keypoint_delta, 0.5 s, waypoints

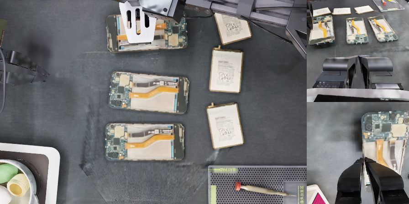R -28 827 186, 16 99 1, 4 0 -100, 1. L -211 783 65, 85 49 -16, -19 0 -98, 0. Camera 865, -2 100 2, 100 2 0

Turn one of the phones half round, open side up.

R505520500505500494504500503 L500500500500500500500500500
